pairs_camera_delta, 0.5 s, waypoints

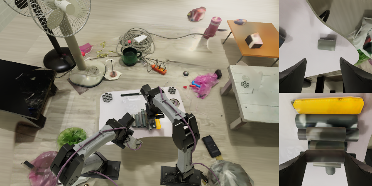R 67 138 979, 16 49 86, 11 86 -51, 63. L -128 255 937, 6 45 89, -52 78 -36, 59. Camera 985, 2 -55 -84

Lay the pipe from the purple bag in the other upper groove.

R: position x=-1 y=+6 z=+10 rotation rx=-1.6 ry=+0.4 rz=-0.3 grip=-41 | L: position x=-2 y=+10 z=+15 rotation rx=-3.4 ry=-1.8 rz=+0.6 grip=+1
